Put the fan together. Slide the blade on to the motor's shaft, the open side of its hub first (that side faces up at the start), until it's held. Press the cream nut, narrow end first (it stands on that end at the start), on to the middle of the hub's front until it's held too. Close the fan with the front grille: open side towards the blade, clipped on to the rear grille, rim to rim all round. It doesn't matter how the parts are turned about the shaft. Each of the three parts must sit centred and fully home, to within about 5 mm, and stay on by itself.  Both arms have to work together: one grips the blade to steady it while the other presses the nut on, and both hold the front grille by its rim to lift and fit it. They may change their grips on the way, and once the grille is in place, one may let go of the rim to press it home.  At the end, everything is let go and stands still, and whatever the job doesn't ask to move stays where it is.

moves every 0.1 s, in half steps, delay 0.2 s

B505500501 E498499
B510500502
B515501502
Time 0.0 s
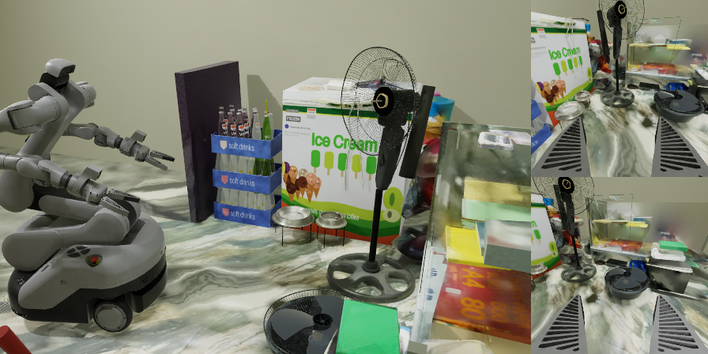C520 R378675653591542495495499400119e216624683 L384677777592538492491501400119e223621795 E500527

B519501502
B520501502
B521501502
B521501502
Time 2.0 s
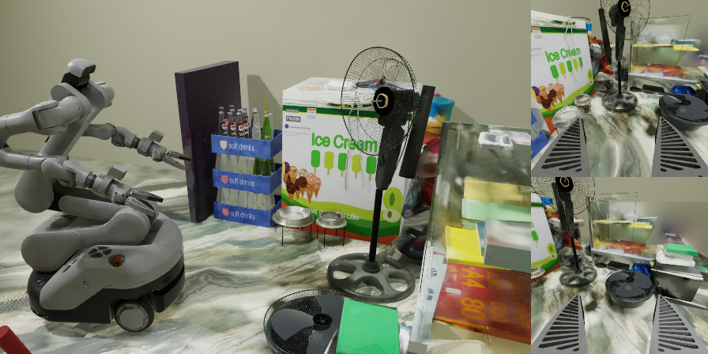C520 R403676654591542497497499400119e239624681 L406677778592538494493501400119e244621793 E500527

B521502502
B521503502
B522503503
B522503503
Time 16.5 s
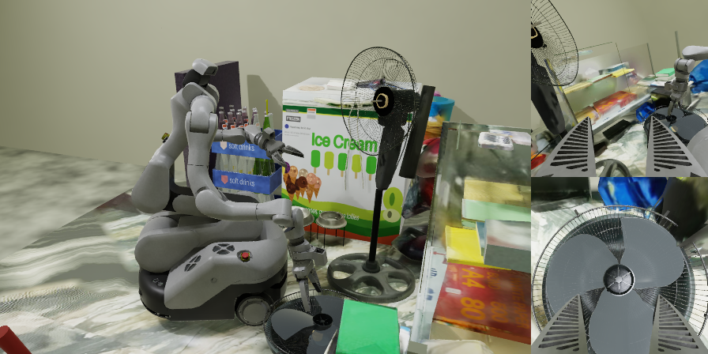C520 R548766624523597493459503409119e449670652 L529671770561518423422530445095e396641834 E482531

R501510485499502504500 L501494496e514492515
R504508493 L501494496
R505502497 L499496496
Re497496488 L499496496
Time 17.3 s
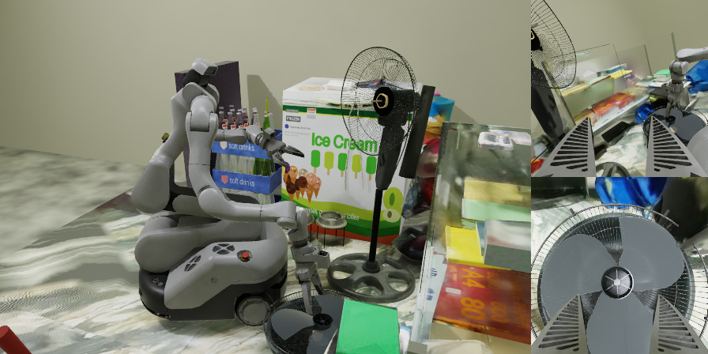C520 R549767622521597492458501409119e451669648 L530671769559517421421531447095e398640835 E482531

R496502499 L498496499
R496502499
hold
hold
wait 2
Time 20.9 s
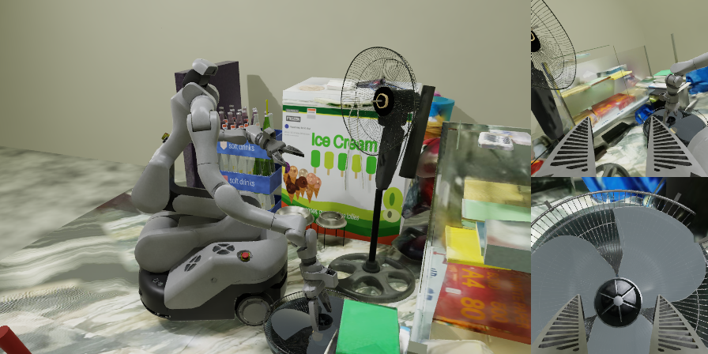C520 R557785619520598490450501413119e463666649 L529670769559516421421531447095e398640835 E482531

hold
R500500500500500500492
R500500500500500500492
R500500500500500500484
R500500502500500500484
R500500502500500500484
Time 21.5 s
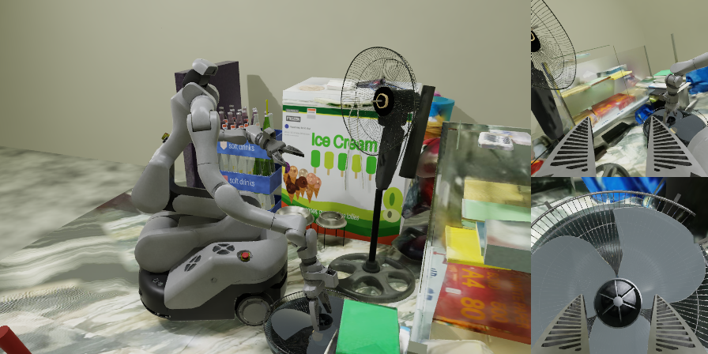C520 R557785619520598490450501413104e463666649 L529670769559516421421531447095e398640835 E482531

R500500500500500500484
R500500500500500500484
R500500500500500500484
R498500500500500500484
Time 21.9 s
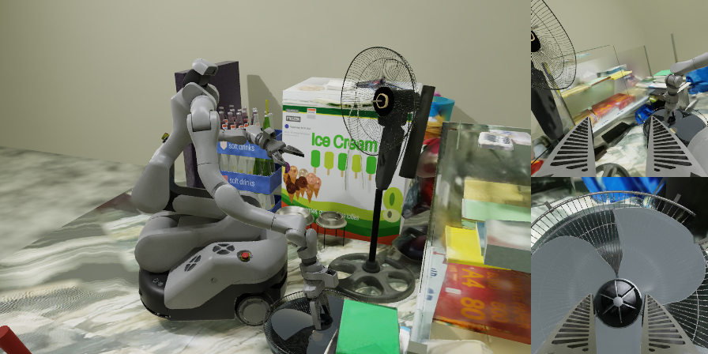C520 R557785619520598490450501413080e463666649 L529670769559516421421531447095e398640835 E482531

R498500500500500500492
R498500500500500500492
R500500500500500500492
hold
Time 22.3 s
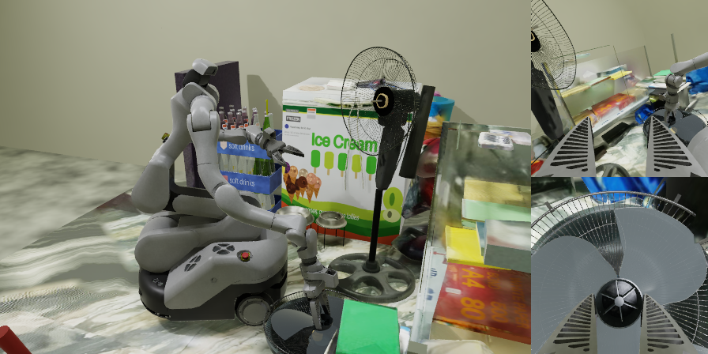C520 R557785619520598490450501413077e463666649 L529670769559516421421531447095e398640835 E482531

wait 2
R498470500
R498440500
R498430507
R494458510
R494458518504496499490
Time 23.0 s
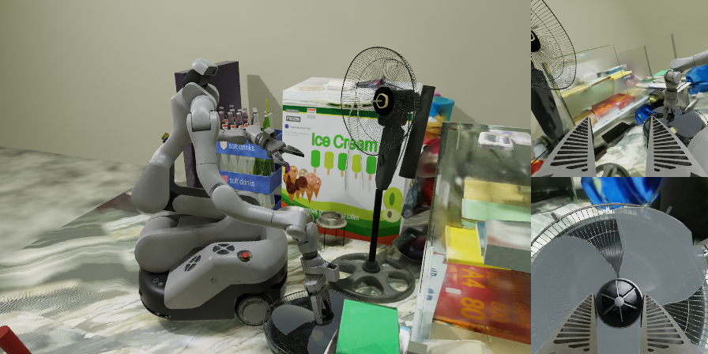C520 R557777618520597489450501413077e461667648 L529670769559516421421531447095e398640835 E482531

R494444526506494499490
R497438528508492498490 Le506492509
R495440538510488500490e491496480 Le507492511
R495440545512486499490e491492471
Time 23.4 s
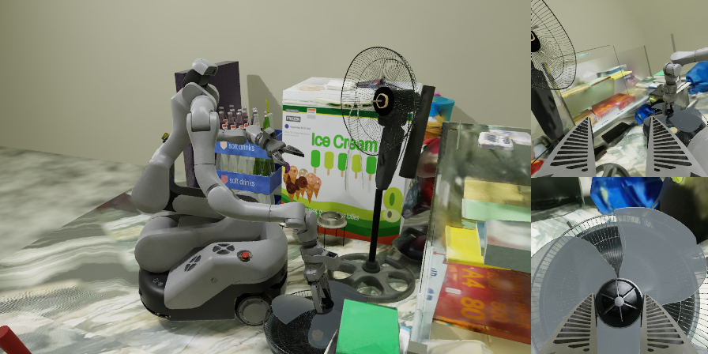C520 R557764621521597493453504412077e459667647 L529670769559516421421531447095e398640835 E482531

R494442532510486498490
R495446536512484497490
R495448548514480499490
R496448550514480499490e488478441
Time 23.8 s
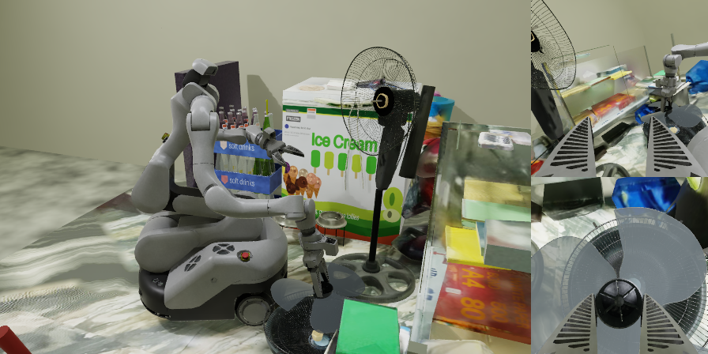C520 R557754631523597503461512409077e458666644 L529670769559516421421531448095e398639836 E482531

R498464523508488498490e484478442
R497466513505490497490
R496456540511486495490
R495450555516482496490e491474455
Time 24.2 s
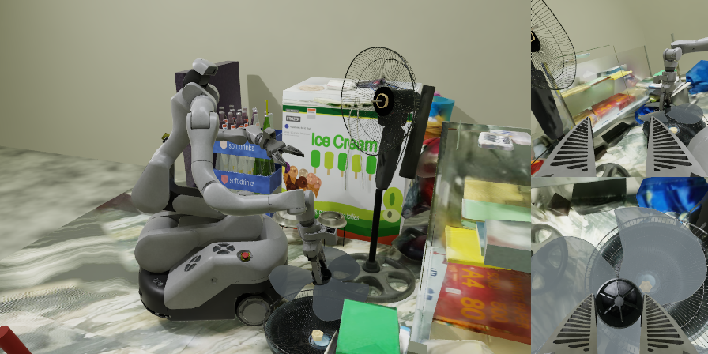C520 R556745640523596514471520406077e457663636 L529670769559516421421531447095e398639836 E482531

R495468530510488498490e490472451
R497466521507488496490
R496456542511484495490
R495448557515482494490e495472462
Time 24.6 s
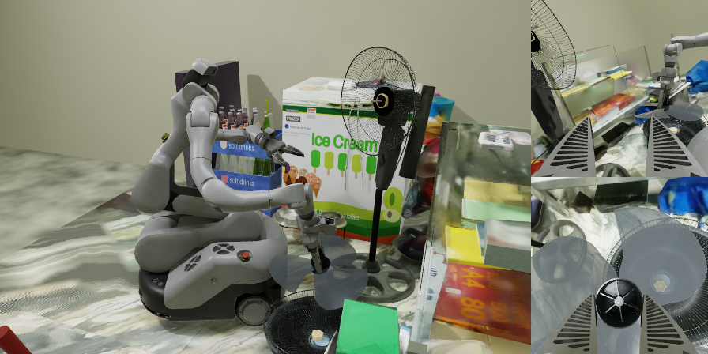C520 R556736650524594525482530406077e455658628 L529670769559516421421531447095e398639836 E482531

R500462533511488495490e491468457
R498464525509488494490
R496456540511486493490
R493448553515482492490e497474472
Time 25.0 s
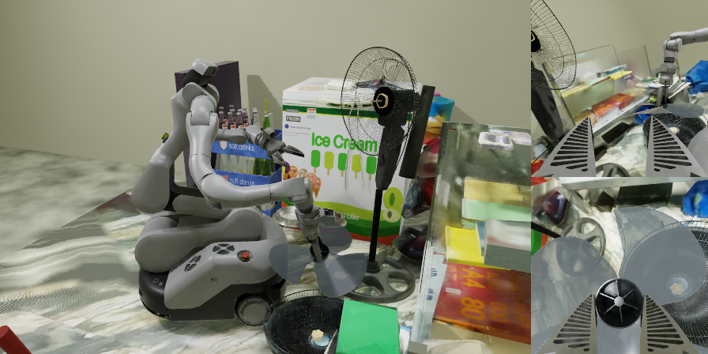C520 R556729660524590535492538408077e455654623 L529670769559516421421531447095e398639836 E482531

R495464536511488495490e496468466
R496468526507490494490
R497458540511486493490
R495450555517482492490e502478481
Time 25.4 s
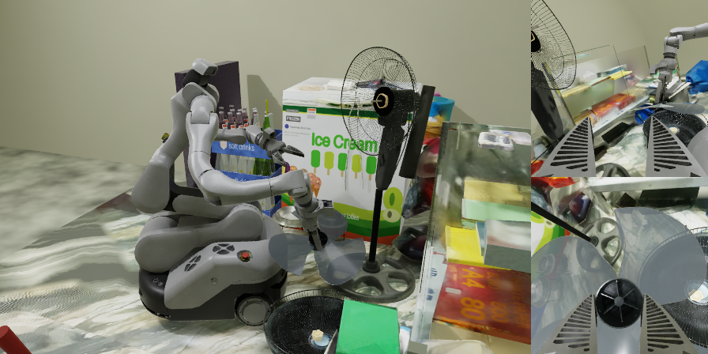C520 R555719670525586546503546411077e454650618 L529670769559516421421531447095e398639836 E482531

R501464537511488493490e498472474
R501464531508490492490
R498456542512488491490
R493448555516484490490e496480484
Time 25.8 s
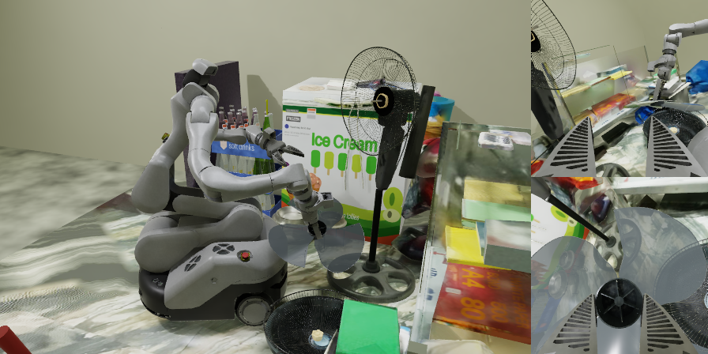C520 R554711679524580555514553417077e454647616 L529670769559516421421531447095e398639836 E482531

R493466539511488493490e494470475
R497468532508490492490 L506496490501510494500
R498458542512488489490 L511492479500518490500
R497448554516486488490e496480484 L521482478501522485500
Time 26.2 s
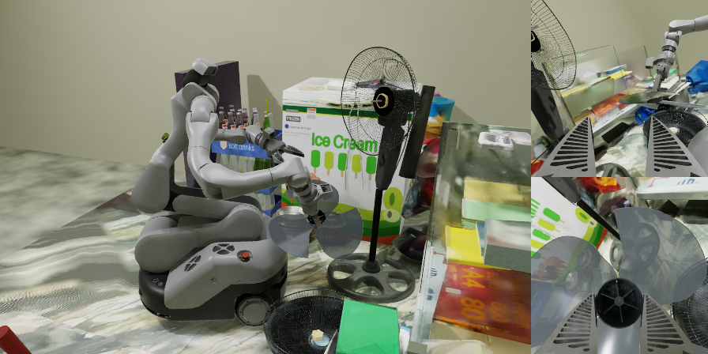C520 R553703687523574563524559423077e454644613 L529670769558516420420531448095e399639837 E482531

R495466538511490493490e496468476 L518484487501514487500e553498522
R497468532508492492490 L518482487499512488500e553492524
R498456544512490489490 L516488480499518488500
R497446554515486486490e500488492 L519484479501520485500
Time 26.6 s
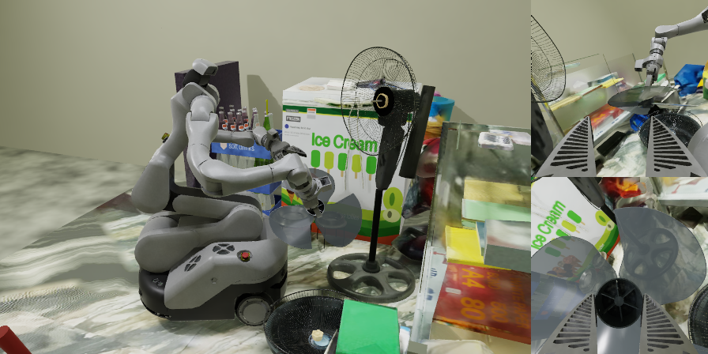C520 R552694696523566571534563430077e454641611 L531669765549511414417536458095e410642839 E482531

R499462539512490491490e499482488 L520482489501512487500
R500462535510492489490 L519482485500510490500e551488516
R501452545511490487490 L516488473500514490500e562486518
R497444556515488486490 L520488474501514487500
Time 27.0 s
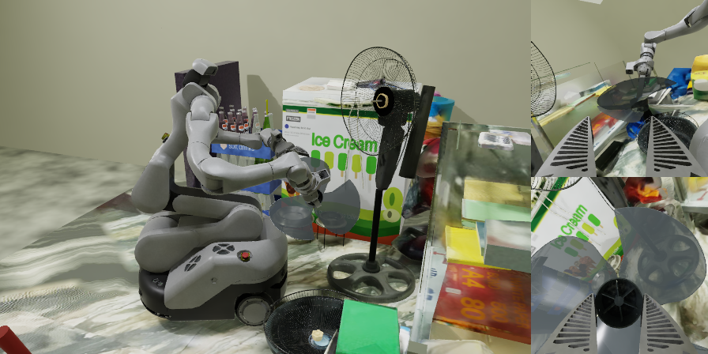C520 R551685706522558579544566439077e454640610 L533668760539507408415542467095e422643841 E482531

R499460539512492489490 L517484486501508489500
R501458539512492489490 L518484479500506492500e537492507
R500450549515490486490 L516492465499506494500e543490506
R498440560518490483490 L520490466500506492500
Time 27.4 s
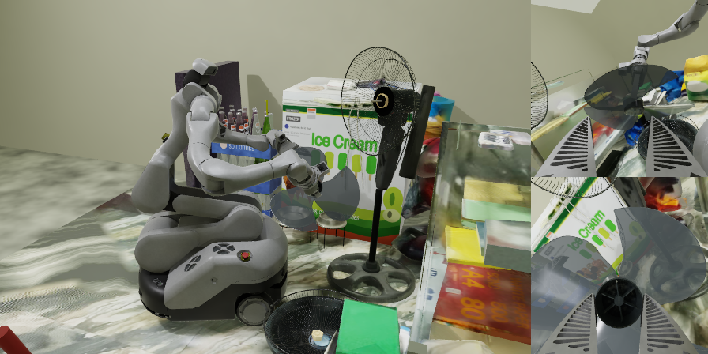C520 R550676714520550584553567448077e454641611 L535667755532505405415546473095e431642842 E482531

R500458541512494489490 L516490480501504494500
R497460540512492489490 L516494473
R498450550515490486490 L515502459e522500499
R497442556517490486490 L516500455e524500498
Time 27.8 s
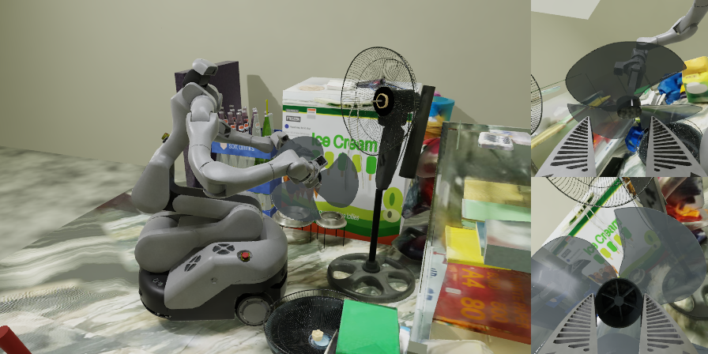C520 R550668723519540589562566457077e455644613 L538666749530503405416549475095e437642842 E482531

R499456539512492489490 L512500472
R502474518507496494490 L513500468
R503488505 L513502462
R500494502 L514500464
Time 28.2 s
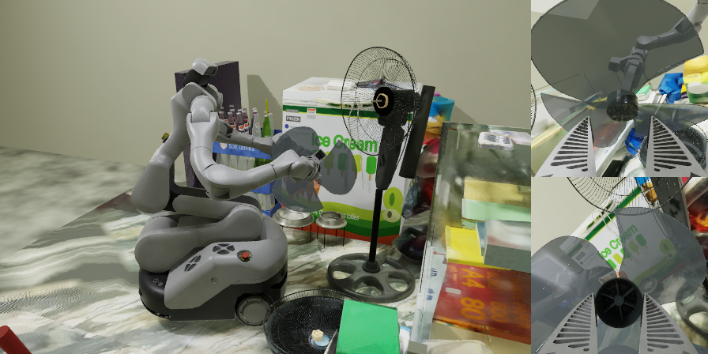C520 R549660730517532593568564465077e457646615 L540666743530503405416549475095e440643842 E482531

R500494502 L512500472
R500494502 L509498477
R500494502 L507500480
R500494502 L508502482
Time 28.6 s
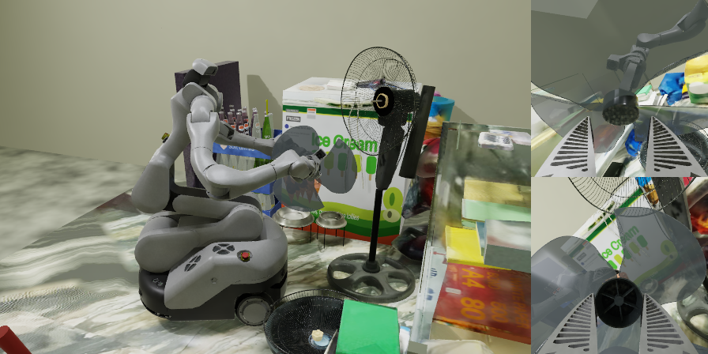C520 R549660731517532593568564466077e457646616 L542666736530503405416549475095e442645840 E482531

R500494502 L506500484
R500494502 L507500486
R500494502 L505502488
R500494502 L505502488
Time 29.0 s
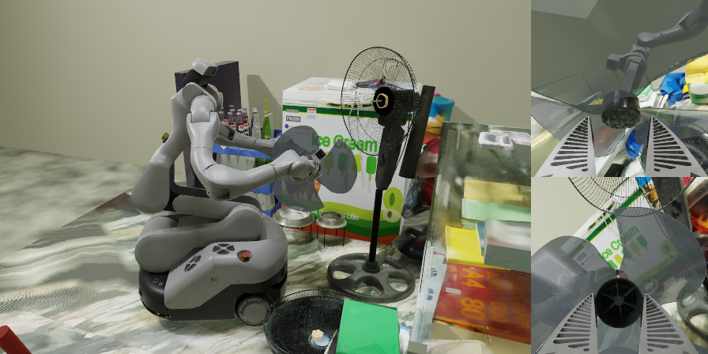C520 R549660731517532593569564466077e457646616 L543666734530503405416549475095e443646839 E482531

R500496502 L505502488
L504500491
L503500495
L503502497
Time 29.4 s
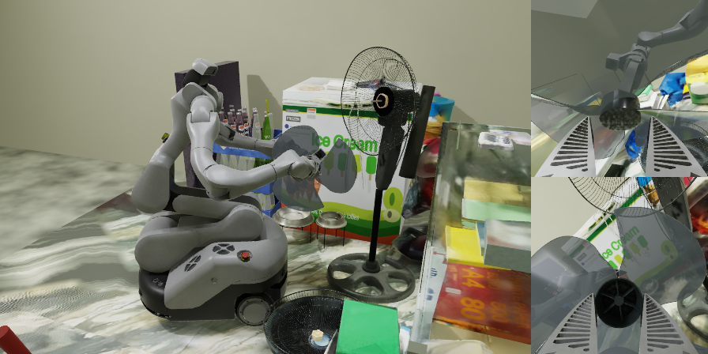C520 R549660731517532593569564466077e457646616 L543666732530503405416549475095e443646839 E482531

L503502497
L503502497
L501502498
hold
L501504498
L502502500
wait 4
L501502498502502500492
L501500498502502500492
L502502500500500500484
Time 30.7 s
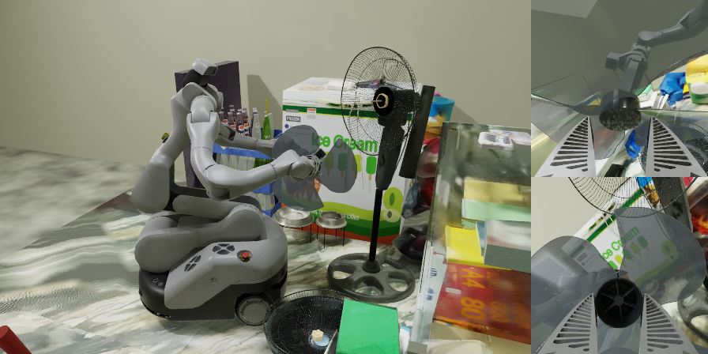C520 R549659731517531593569564466077e457646616 L544666732530503405416549476093e444646838 E482531

L500502500500500500484
L500502500500500500484
L498502500500500500484
L500502500500500500484
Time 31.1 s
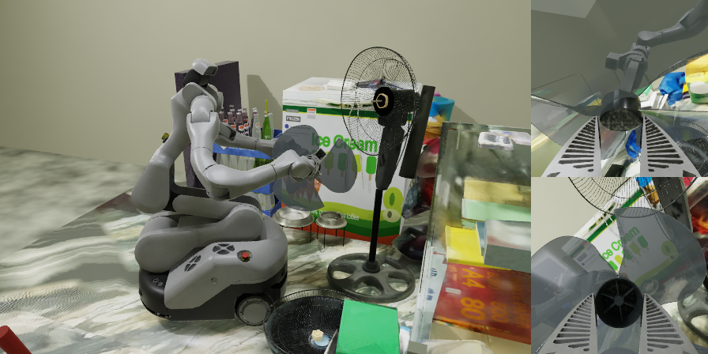C520 R549659731517531593569564466077e457646616 L544666732529503404416549476069e444646838 E482531

L500502500500500500484
L500502500500500500492
L500502500500500500492
L500502500500500500492
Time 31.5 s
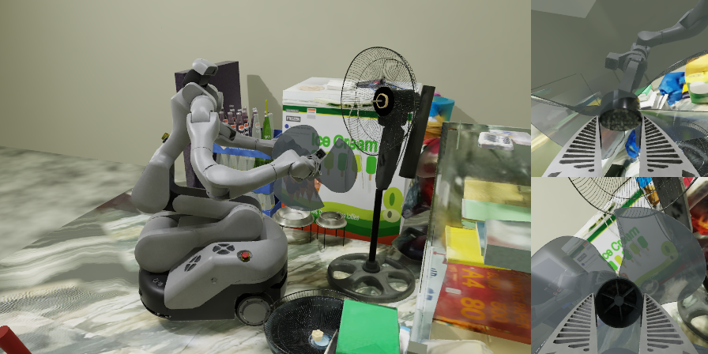C520 R549659731517531593569564466077e457646616 L544666732529503404416549476068e444646838 E482531

hold
hold
hold
R500500500500500500514
R500500500500500500514
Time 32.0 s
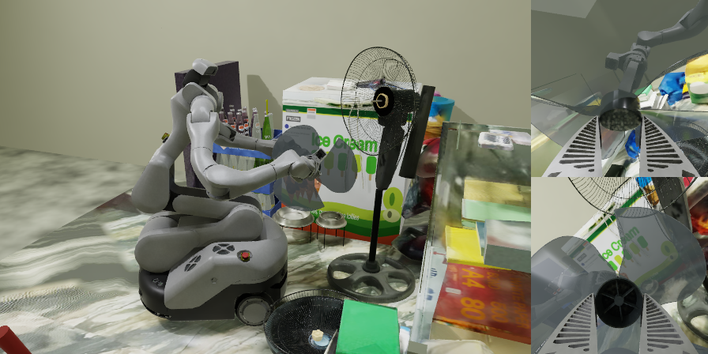C520 R549659731517531593569564466077e457646616 L544667732529503404416549476068e444647838 E482531

R500500500500500500510
L498496499
L498496499
hold
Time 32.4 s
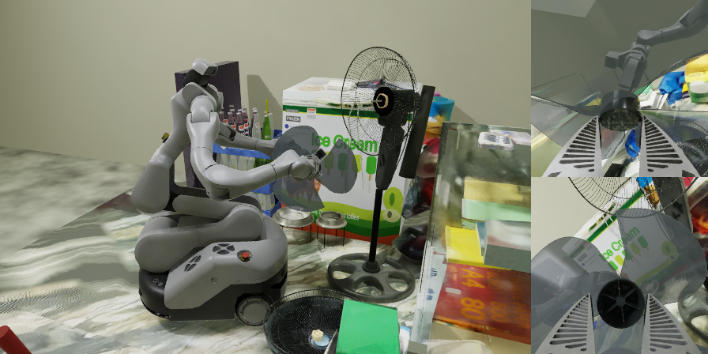C520 R549659731517531594569564466088e456645615 L544667732529504404416549476068e444647838 E482531

R495494470
R488488441498502500500
R484496428497504503500
R481522431492508508500
R481540431488512511500
R479544449490510511500
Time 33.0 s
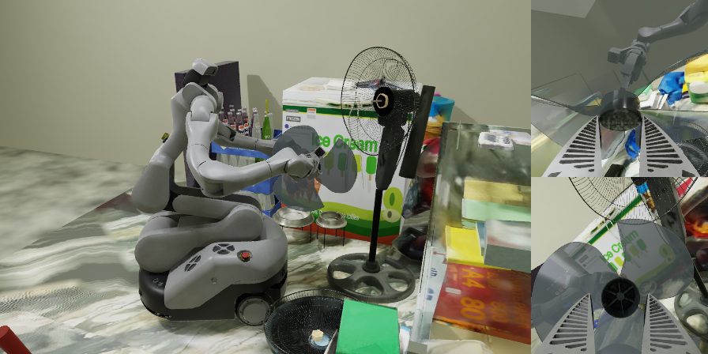C520 R548655720519531593569564464088e452642611 L544667732529504404416549476068e444647838 E482531

R480556460488512511500
R485564456485516514500
R483560463487514514500
R484562467487516514500
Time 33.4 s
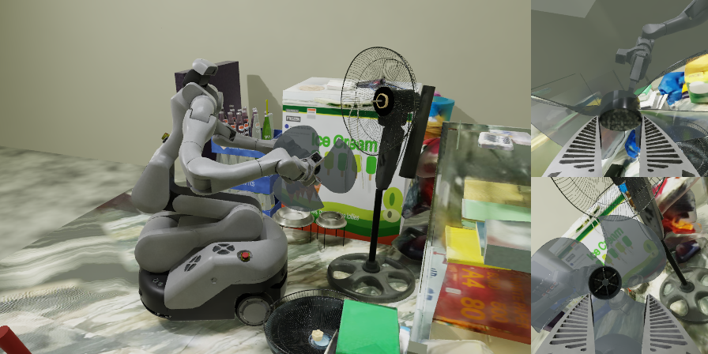C520 R547664708527541587560564451088e443639608 L543667732529504404416549476068e444647838 E482531

R488568466485520514500
R486568466485518514500
R486566466485518514500
R487568462485520514500
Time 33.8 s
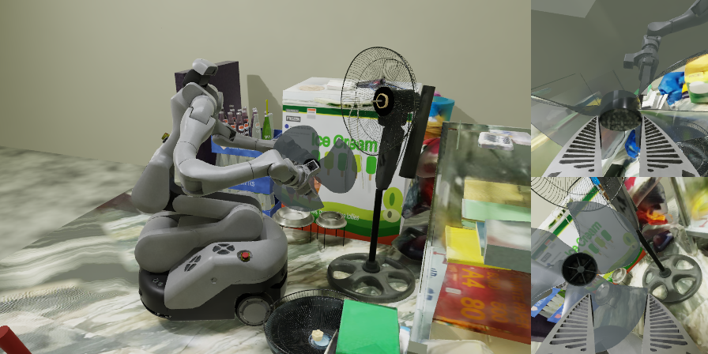C520 R547675702533551580549563440088e437640609 L544667732529504404416549476068e444647838 E482531

R486564466487518514500
R488564466485518514500
R488566462482520513500
R489560466486518512500
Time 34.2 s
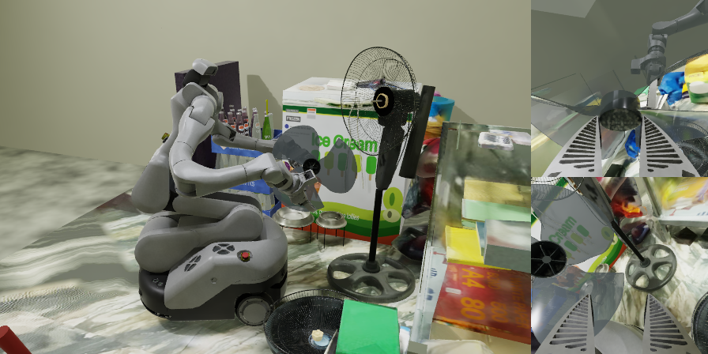C520 R546690693538564567533559426088e432641610 L544667732529504404416549476068e444647838 E482531

R490562467486518512500
R491566463484520512500
R491560465486520512500
R491560465486520512500
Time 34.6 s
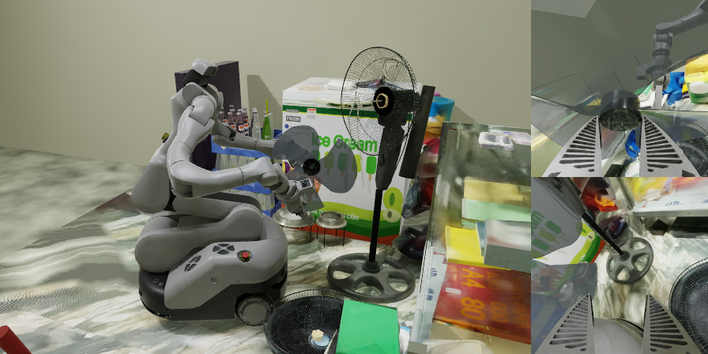C520 R545701686541572556519553417088e429642610 L544667732529504404416549476068e444647838 E482531

R491564463486522510500
R491558465487520507500
R491560465487522505500
R492564461485524506500
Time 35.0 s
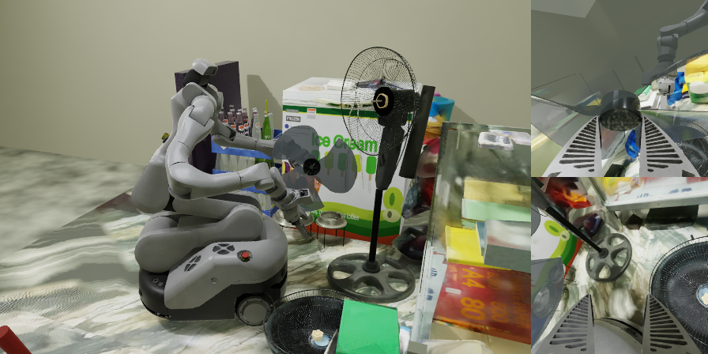C520 R544715677543581541502544410088e425644612 L544667732529504404416549476068e444647838 E482531

R491558465487522505500
R497556462486522501500
R500558459485524499500
R498554466488524501500
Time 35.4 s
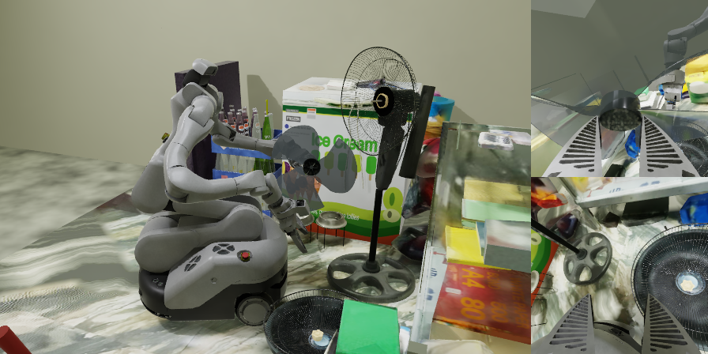C520 R543728668545586525486534407088e421648616 L544667732529504404416549476068e444647838 E482531

R499554463488524501500
R500556459485526499500
R500554459485524499500
R499554461487524499500
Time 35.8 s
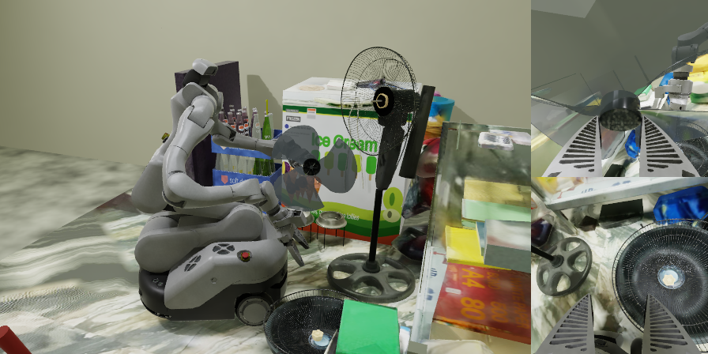C520 R541741660547588508470525408088e417653623 L544667732529504404416549476068e444647838 E482531

R500558457485526499500
R497554464488524501500
R501552463487526499500
R500558457485526499500
